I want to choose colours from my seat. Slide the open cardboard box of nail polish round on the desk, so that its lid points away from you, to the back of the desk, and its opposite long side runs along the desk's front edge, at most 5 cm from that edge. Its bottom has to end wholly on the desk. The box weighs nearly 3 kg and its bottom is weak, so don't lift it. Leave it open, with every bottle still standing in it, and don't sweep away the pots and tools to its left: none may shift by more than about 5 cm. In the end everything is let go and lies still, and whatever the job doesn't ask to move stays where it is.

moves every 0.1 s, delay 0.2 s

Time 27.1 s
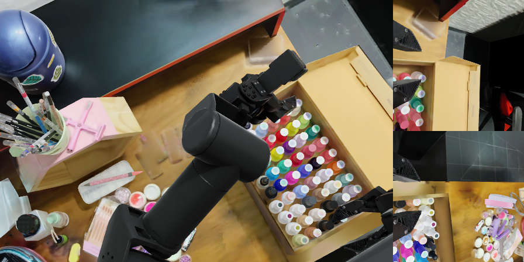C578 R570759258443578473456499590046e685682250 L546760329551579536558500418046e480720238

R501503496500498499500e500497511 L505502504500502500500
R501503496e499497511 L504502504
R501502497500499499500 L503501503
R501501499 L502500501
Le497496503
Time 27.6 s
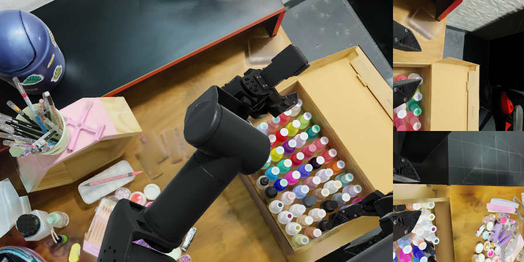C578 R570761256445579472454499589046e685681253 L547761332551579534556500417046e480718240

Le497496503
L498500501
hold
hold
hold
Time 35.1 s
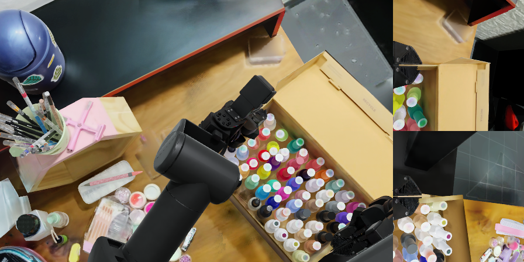C578 R571775250451579462441502581004e680687264 L535775322547579540568496427003e474724226

R500500503 L535496528506503499498e523499523
L524496519504502499498e516498516
L518495513503502499497
R501500496 L504495504
R499500495 L503495503
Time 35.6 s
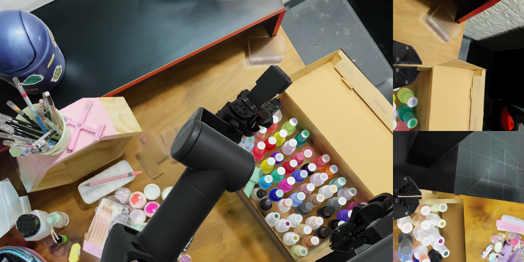C578 R570775252450579464442500581003e680687265 L543775329548577542567498426004e479724231

R499500495 L503495503
R499500495 L503495503
R499500495 L503495503
R499500495 L503495503
R499500495 L503495503
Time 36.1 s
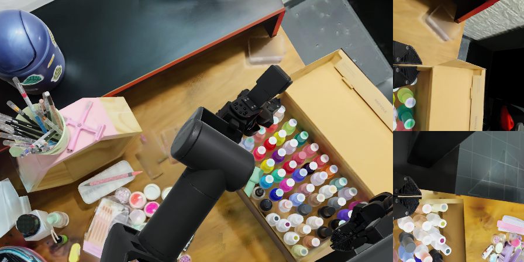C578 R571775252451580464441500581003e680687265 L543775329548577542567498426004e479724231

R499500495 L503495503
R499500495 L503495503
R499500495 L503495503
R499500495 L503495503
R499500495 L503495503
R499500495 L503496503
R500500496 L502496503502500500497
R500500496499499501498 L501496503
R500500496499498501498 L498496502502498500497
R501500497499497500498 L496496502
R501500498499496500498 L493496501501497499496e494499497
R502500499499496500498 L491496501501496499496
R502500500499496500498 L489496502501496500496
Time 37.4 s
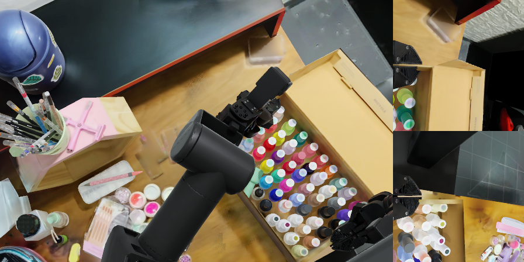C578 R571775252452579463439500579003e680687265 L543775329547577544568499427005e479725230

R502500501499496500498 L488496502501496501496
R502500502500496500498 L487496502501496501496
R502500503500496501497 L487496502501495500496
R502500503500495501498 L487496503502495500496
R502500504500496500498 L487497503502495500496
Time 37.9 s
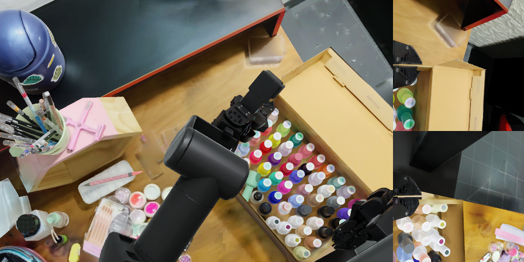C578 R571775253454578458434501575004e680687267 L539775327545577546573499431005e477726227

R501500504501496500497 L486497502502496501496
R501500504501496500497 L486497502501496501496e493499496
R501500504500496500497 L486496502501495501496
R501500504500496500498 L485497502501495501496
R500500505500496501497 L486497502502495501496
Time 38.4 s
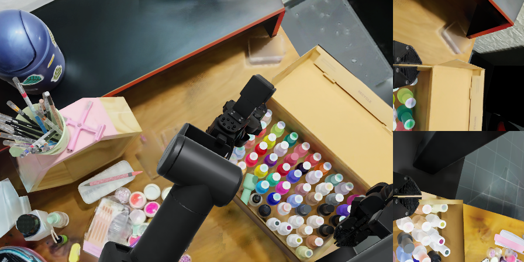C578 R572775254457578455429501570004e679688268 L535775326542576549577499436004e477727223

R500500505501496501498 L486497502502495501496
R500500505501496500497 L486497501501496500496
R501500505501496500497 L485497501501496500496
R500500505500496501497 L485497501501495501496
R500500505500496501498 L486497501501495501497
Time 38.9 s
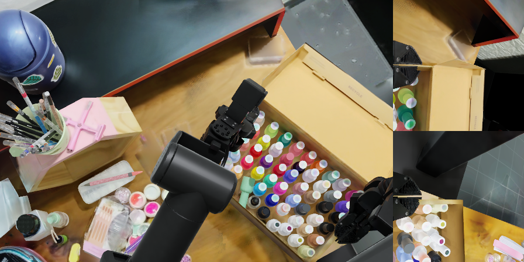C578 R573775255460578452424501565004e678690268 L530775324539576552581499441004e476728220

R500500505500497500498 L487497501501495501497e494499495
R500500505501497500498 L488497501502496501497e493498496
R499500504 L489497502502497501497
R499500504501498501498 L490497502501497501497
R500500504 L490497502501497501497
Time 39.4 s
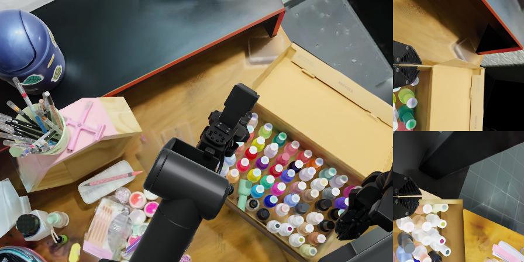C578 R573775257463578449420502561004e677693269 L526775323535576554584500446004e475729217

R500500504500498500498 L492497503
R500500503 L492497503
R499500503 L492497503501498500497
R499500503 L493497503
R499500502 L494497503
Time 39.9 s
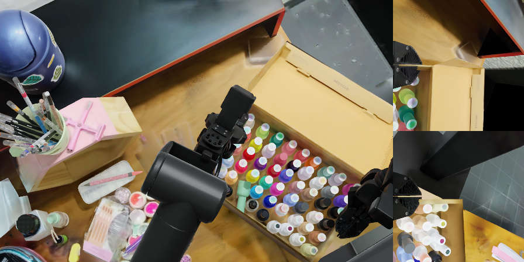C578 R574775258464578448419502558003e676694269 L524775322534576555586500448004e475729216

R499500502 L495497503
R499500502 L495497504e494496502
L496497504e494496502
L496497504
L497497504
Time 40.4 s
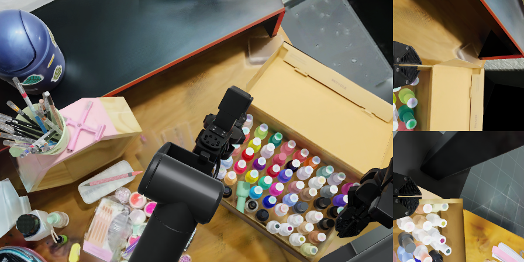C578 R574775258464578448419502558003e676694269 L524775322533576555586499449003e474729215

L497498503
L497498503
L498498503
L499498503
L499498502
L499498502
